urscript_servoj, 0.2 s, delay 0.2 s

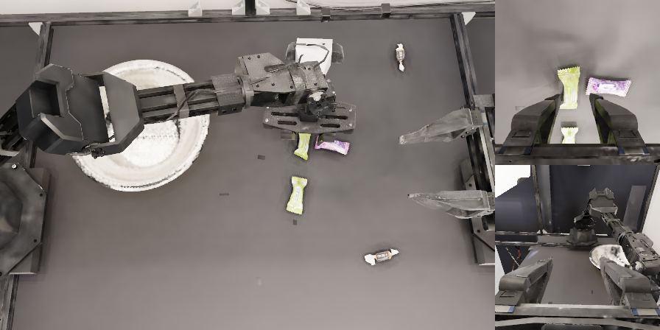R joints 1 -54 68 -1 -15 0, -8 -179 312, -2 100 1, 100 2 2, 60. L joints 14 52 -40 -1 74 -68, 142 -96 32, 0 -8 -100, -13 -99 8, 37. Camera -167 4 787, 33 1 -95, -2 -100 -2
servoj([0.0227, -0.9353, 1.1928, -0.0109, -0.2545, -0.0024]) # right
rq_move(0) # right
servoj([0.2476, 0.9140, -0.6974, -0.0150, 1.2881, -1.1822]) # left
rq_move(96) # left

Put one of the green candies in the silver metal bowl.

servoj([0.2484, 0.9403, -0.6865, -0.0182, 1.2792, -1.1785]) # left
rq_move(95) # left
